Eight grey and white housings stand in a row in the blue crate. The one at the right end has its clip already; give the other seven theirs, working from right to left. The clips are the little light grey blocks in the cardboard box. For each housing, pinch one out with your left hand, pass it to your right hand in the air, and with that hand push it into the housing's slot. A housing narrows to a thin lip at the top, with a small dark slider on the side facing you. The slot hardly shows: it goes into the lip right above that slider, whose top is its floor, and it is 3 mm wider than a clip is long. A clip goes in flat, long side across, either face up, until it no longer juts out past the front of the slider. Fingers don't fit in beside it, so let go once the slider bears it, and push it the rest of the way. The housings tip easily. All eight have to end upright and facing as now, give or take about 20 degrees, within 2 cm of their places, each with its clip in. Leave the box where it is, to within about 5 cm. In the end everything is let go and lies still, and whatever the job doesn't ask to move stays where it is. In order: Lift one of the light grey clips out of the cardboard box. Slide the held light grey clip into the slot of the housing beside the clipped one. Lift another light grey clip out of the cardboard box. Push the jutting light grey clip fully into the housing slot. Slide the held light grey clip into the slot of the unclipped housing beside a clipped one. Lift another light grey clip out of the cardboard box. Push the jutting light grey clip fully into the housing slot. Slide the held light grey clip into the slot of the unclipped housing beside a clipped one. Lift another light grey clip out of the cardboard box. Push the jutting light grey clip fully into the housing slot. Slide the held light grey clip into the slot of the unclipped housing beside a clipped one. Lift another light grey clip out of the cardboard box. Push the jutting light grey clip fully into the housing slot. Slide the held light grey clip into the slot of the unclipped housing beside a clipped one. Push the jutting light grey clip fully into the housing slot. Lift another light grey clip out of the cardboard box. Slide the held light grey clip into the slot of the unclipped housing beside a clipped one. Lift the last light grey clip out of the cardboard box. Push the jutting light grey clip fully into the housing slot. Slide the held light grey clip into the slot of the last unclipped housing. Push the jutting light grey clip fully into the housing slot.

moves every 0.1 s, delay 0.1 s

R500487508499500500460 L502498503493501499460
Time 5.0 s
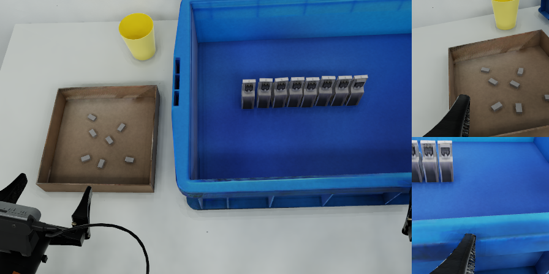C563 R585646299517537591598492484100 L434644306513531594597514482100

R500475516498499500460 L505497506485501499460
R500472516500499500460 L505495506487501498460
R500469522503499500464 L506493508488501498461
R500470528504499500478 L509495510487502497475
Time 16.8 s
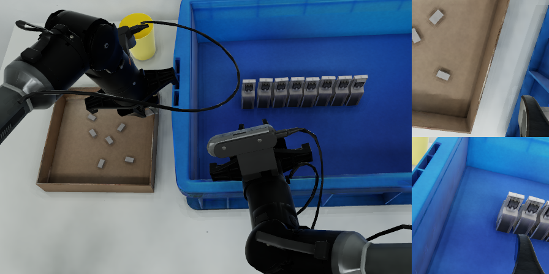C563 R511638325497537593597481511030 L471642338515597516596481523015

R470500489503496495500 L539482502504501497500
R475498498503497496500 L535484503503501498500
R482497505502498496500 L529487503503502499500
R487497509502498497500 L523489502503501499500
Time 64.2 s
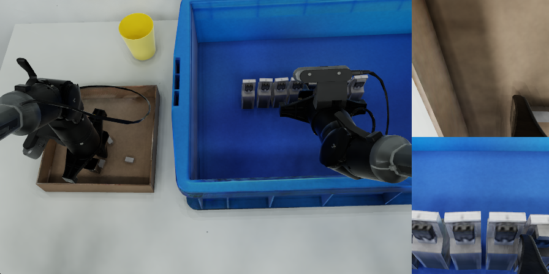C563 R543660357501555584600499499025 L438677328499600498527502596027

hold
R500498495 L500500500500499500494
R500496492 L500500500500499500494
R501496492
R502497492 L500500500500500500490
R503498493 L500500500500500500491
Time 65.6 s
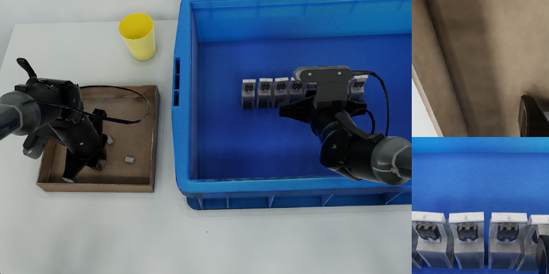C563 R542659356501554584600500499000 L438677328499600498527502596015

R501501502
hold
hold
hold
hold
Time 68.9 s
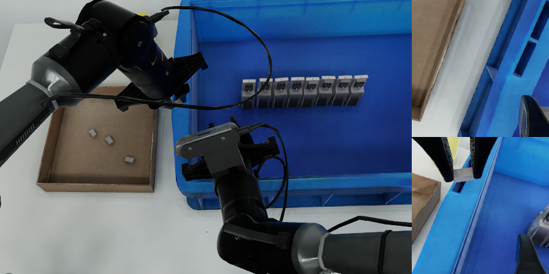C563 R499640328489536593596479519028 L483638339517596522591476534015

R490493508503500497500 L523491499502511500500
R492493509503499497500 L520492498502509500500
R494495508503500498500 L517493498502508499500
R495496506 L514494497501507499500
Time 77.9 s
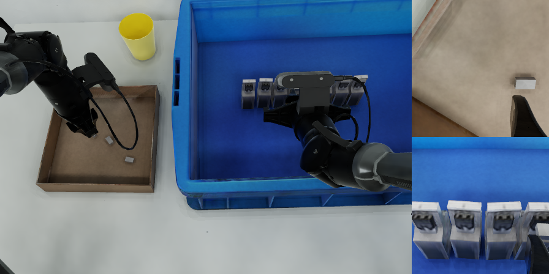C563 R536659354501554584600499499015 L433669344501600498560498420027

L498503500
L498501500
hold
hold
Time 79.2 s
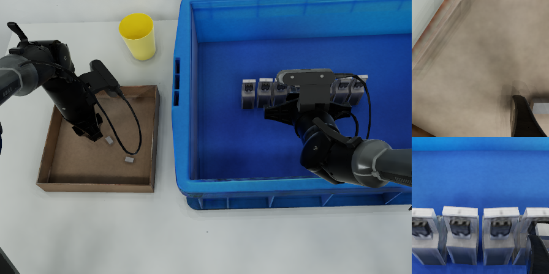C563 R536659355502554584600499498015 L432676346500600497560497420027

R499501503 L503503500
R499502503 L503502500
R498503504 L503501500
R498503504 L503500500
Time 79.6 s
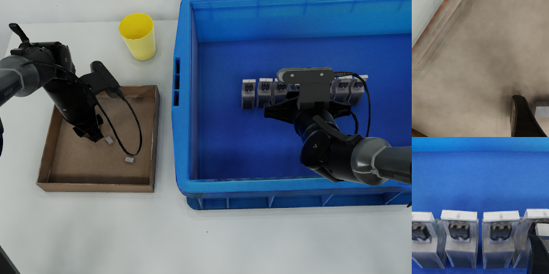C563 R536659356502554584600499498015 L432677346500600497560498420027

R499502503 L503500500
R499501501 L503500500
L503500500
L502500500
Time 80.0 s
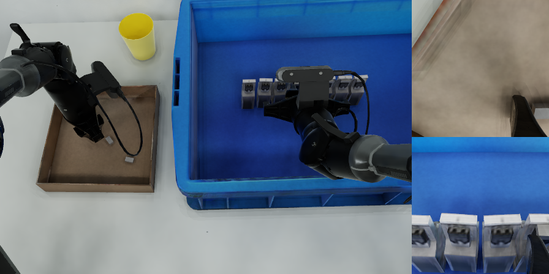C563 R536660357502554584600499498015 L433677346500600497560498420027

hold
hold
hold
R500501500500500500514
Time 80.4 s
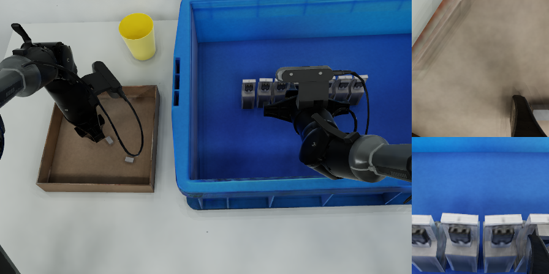C563 R536660357501554584600499499015 L433678346500600497560497420027

R500501500500500500510
hold
hold
hold
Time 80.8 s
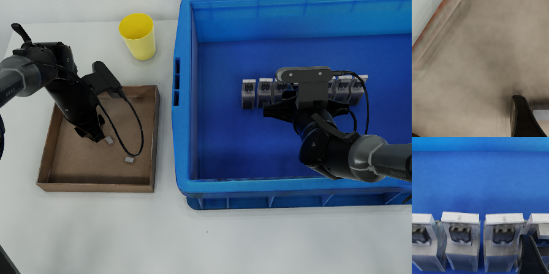C563 R536660357501554584600499499025 L433678346500600497560497420027

hold
R500497496 L501500500
R500496492 L501500501
R500496491
R502496492
R502497493
R502497496500500500475 L501500501500499500494
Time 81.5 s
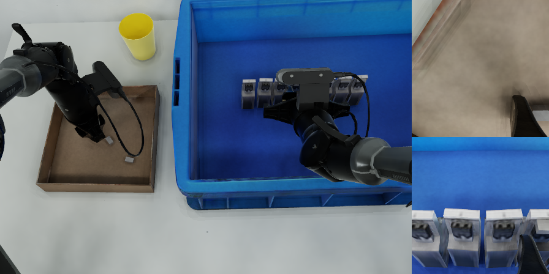C563 R536659356501555584600500498025 L433678346500600497560497420027

R502498497500500499475 L501500501500499500494
R502498500500500499490 L501500500500500500488
R501499503 L500500500500500500490
R501499504 L500500500500500500495
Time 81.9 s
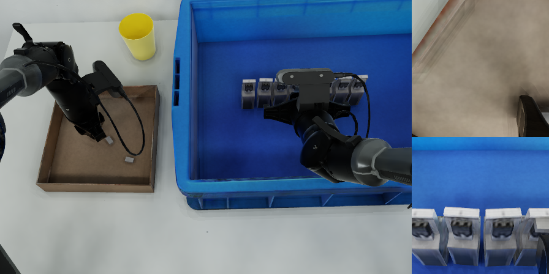C563 R536659355501555584600500499000 L434678346500600497561498420017

R500499505
R500500507
R499501506
R500501504
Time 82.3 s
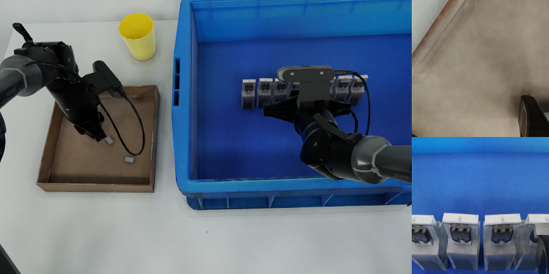C563 R536659357501554584600500498000 L434678346500600497561498420015

R500501502
R500501502
R499501502
hold
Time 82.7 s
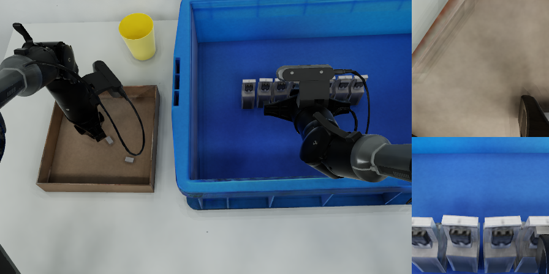C563 R536659357501555584600500498000 L434678346500600497561498420015

hold
hold
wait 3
R500497495 L502488500500498500500
R500495490 L503477500500496499500
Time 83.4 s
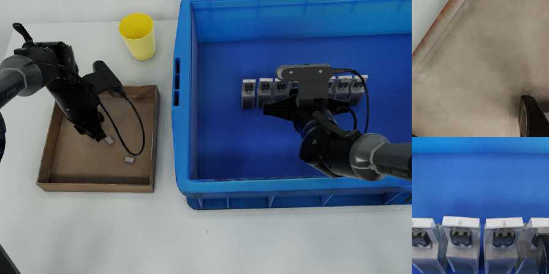C563 R536659357501555584600499499000 L434677346500600497561498421015

R498492484501499500500 L513467498501490497500
R496491479502499500500 L521461497502485495500
R496491482 L522468496502485495500
R491489482504499498500 L526469495502484494500
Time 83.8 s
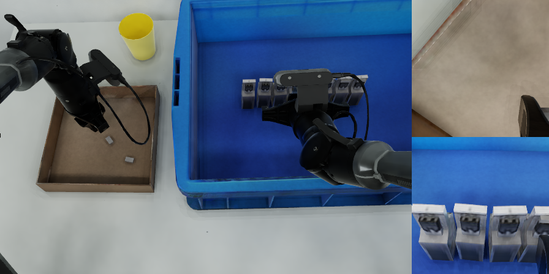C563 R534658353499554584600499501000 L437669347502600499569498427015

R485486480505499496500 L529468495501482494500
R485487482505499496500 L526472496501484494500
R484487481505498496529 L528471496502483494500
R481485480506498497529 L530469495502482493500
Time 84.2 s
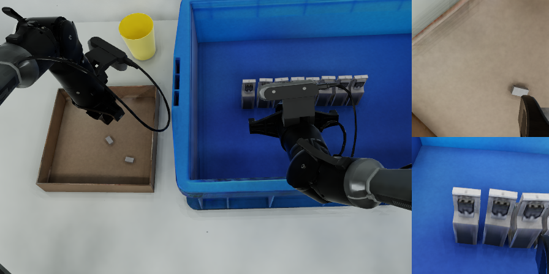C563 R528655348498552586600495505000 L444662346506600501579495439015

R484485484505499498519 L527472495501484494500
R481484483506498498500 L529472495502484494500
R478482482506498497500 L532472495502482494500
R483483485506499498500 L529475495502484494500
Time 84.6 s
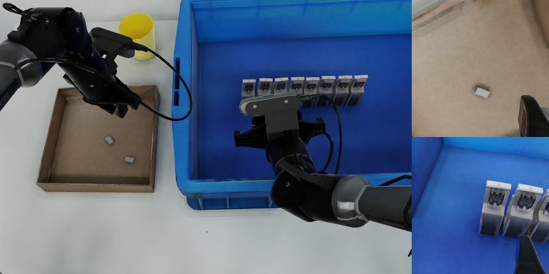C563 R521652342496548588599490509028 L454653344511599505589492456015

R481484483506498497500 L531475495502484493500
R479484481506498497500 L534475495502482493500
R483486484505499497500 L530478496501484494500
R481487483505498497500 L533478496501484494500
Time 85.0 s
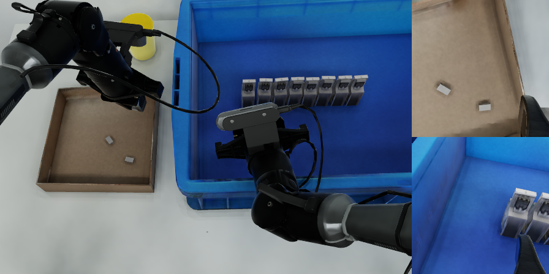C563 R512647337494542590598486513028 L464647343515598509596488473015

R479488481505498496500 L535478495502482493500
R483490484505499496500 L531480495502484494500
R481489484505498496500 L532480496502484494500
R479488485505498496500 L533480498503483495500
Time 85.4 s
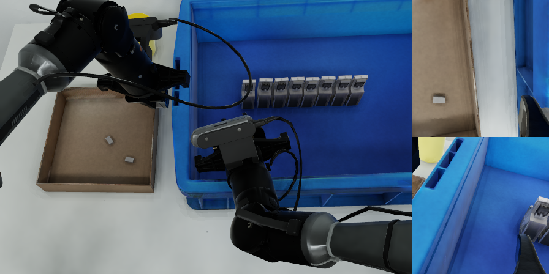C563 R504643331491538592597482517028 L476642341519597512598482491015

R482488487504499496500 L530482498503484495500
R485490495504499497500 L526486499502486496500
R490492503503499497500 L522488500502488496500
R492494507503500498500 L519490501502489497500
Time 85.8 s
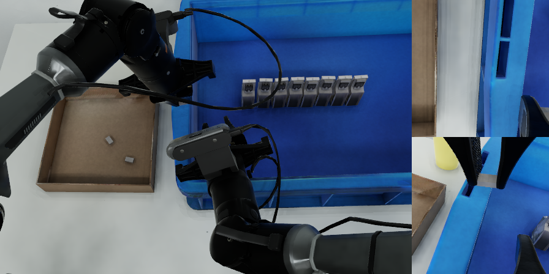C563 R497640329489535593595477520028 L486637339521596517597478506015

R494494508503500498500 L516492501502491497500
R495495507502499498500 L513494501502493498500
R496495506 L510494502502494498500
R497496505502499499500 L508495503502496498500
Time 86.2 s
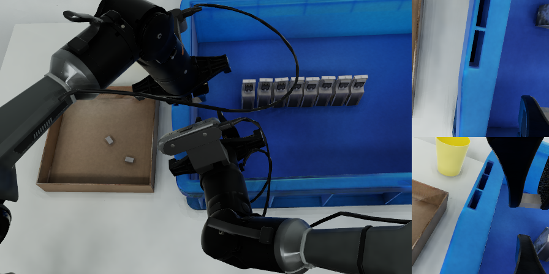C563 R495638331489533594595475520028 L491635338521596520596476515015

R497497505 L505496503502497499500
R497498506 L503497503
R497498508 L502497504
R497499506 L501497504
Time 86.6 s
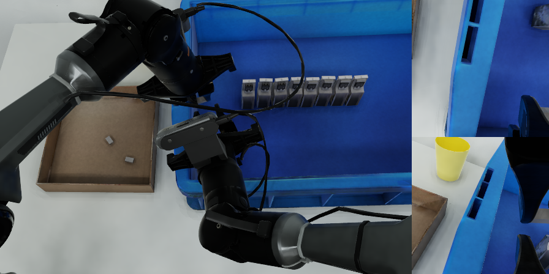C563 R494637333489532594594474520028 L492635338521596521595475518015

R498499503 L501497503
L501498503
L501498502
L501498502
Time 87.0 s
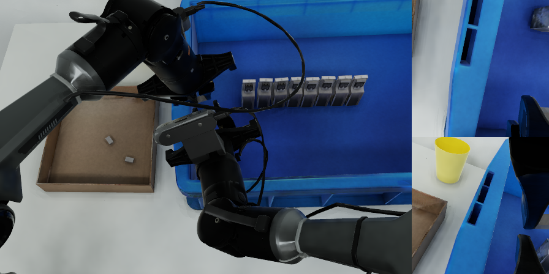C563 R493637334489532594594474520028 L492635339521595522595475518015

hold
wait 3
R499499503
R499498506
R499498506
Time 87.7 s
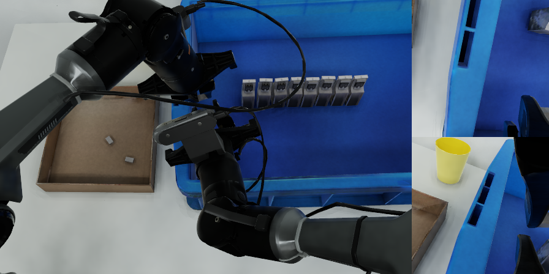C563 R493637335488532594594474520028 L493634339521595522595475518015

R499499504500500500495
R499499503500500499495
R499500502
hold
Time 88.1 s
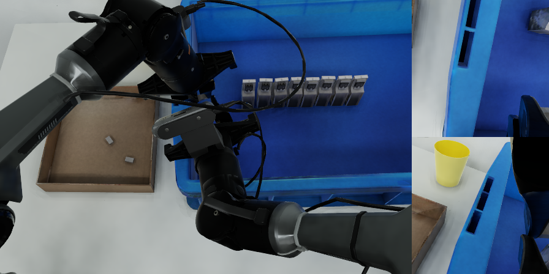C563 R493636336488532594594474520024 L493634339521595522595475518015

hold
hold
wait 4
R500500500499501501488
R500500500499500501488
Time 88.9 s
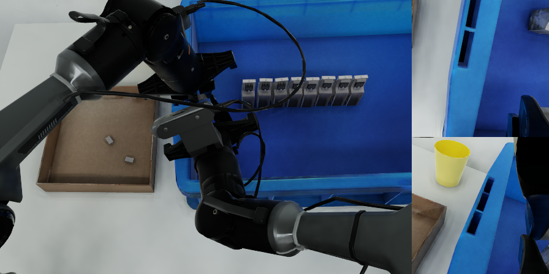C563 R493636336489532594594473521024 L493634339521595522595475518015

R501501500500500500494
hold
hold
hold
R500501499500500500507
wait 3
L500500500500500500513
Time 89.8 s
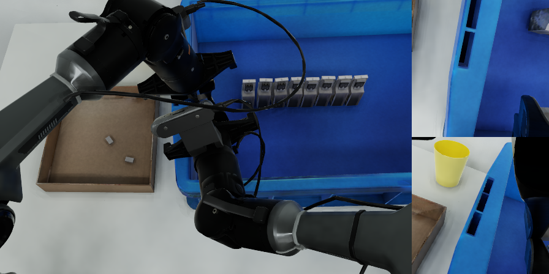C563 R493636337489532594594474520015 L493634339521595522595475518015

L500500500500500500512
L500500500500500500507
hold
hold
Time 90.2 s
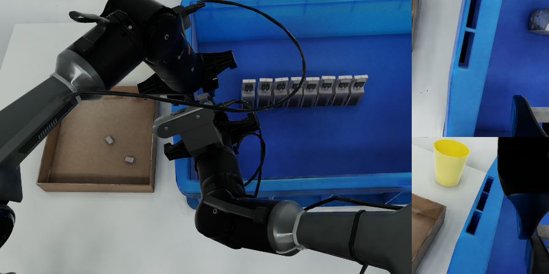C563 R493636337489532594594474520015 L493634339521595522595475518027

hold
R504502493499501501500 L492499507
R509504486 L485498514
R520508492496503503500 L472503513497497501500
R531507501495505506500 L462510509495494502500
R535507508494506507500 L458515503493493503500
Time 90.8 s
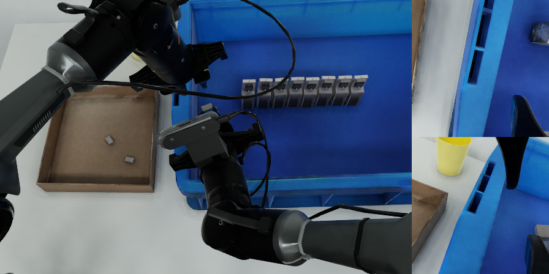C563 R496640333489535593594474521015 L488634343521595524595474520027

R537509513493506508500 L457519497492493504500
R536510516493505507500 L456518494492493504500
R536510517493505508500 L456517493492492504500
R536511518493505508500 L457518492492492503500
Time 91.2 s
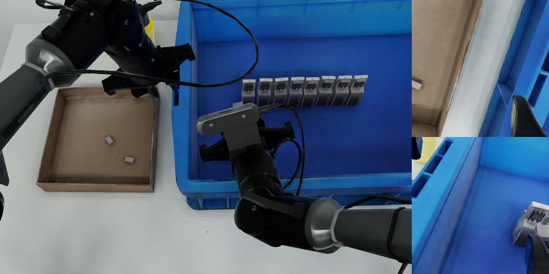C563 R509644337493541591597483516015 L475640345515597519593480530027

R536511518493505508500 L457520491492492503500
R536511518493505508500 L458521490493492503500
R532514519493505507500 L459522491493492503500
R527517521493504507500 L460522492494492503500
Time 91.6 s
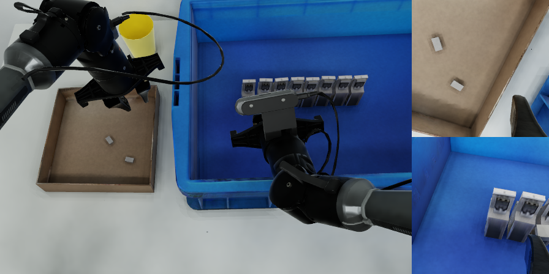C563 R521649342495549587599491510015 L461646343509599512591487540027

R524519522493504507500 L459522493494492503500
R515517520495503505500 L459523493494493503500
R507514516497501503500 L459525494494493504500
R501510514 L459527494494493504500
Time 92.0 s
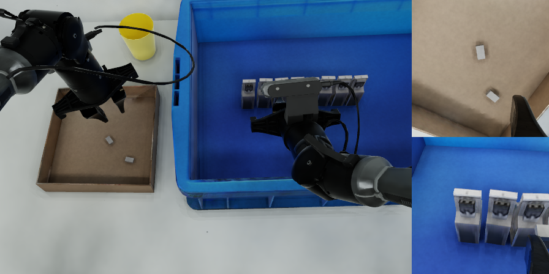C563 R529655349496554584600499506015 L449653342506600507587491549027

R498504511 L472520495495495503500
R498500510 L476520498495495503500
R498498509 L479521500495496503500
R498498509 L478523501495495502500
